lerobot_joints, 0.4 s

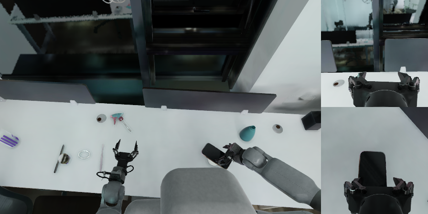R joints 46 0 -111 120 52 -35 -12, 371 -299 105, 33 25 -91, 78 -62 12, 89. L joints 98 -75 -34 -130 -11 18 1, 419 216 218, 96 -12 -25, -12 -99 0, 89. Camera 22 33 1301, 49 0 -87, -2 -100 -1
{"right_j1.pos": 46.2, "right_j2.pos": 0.3, "right_j3.pos": -111.0, "right_j4.pos": 119.6, "right_j5.pos": 51.9, "right_j6.pos": -35.3, "right_j7.pos": -12.1, "right_grip.pos": 99, "left_j1.pos": 97.7, "left_j2.pos": -75.0, "left_j3.pos": -33.8, "left_j4.pos": -129.7, "left_j5.pos": -10.6, "left_j6.pos": 17.9, "left_j7.pos": 0.6, "left_grip.pos": 100}

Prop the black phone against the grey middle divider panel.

{"right_j1.pos": 45.9, "right_j2.pos": 1.7, "right_j3.pos": -111.3, "right_j4.pos": 120.4, "right_j5.pos": 52.7, "right_j6.pos": -35.9, "right_j7.pos": -10.9, "right_grip.pos": 100, "left_j1.pos": 97.7, "left_j2.pos": -75.0, "left_j3.pos": -33.8, "left_j4.pos": -129.7, "left_j5.pos": -10.6, "left_j6.pos": 17.9, "left_j7.pos": 0.6, "left_grip.pos": 100}
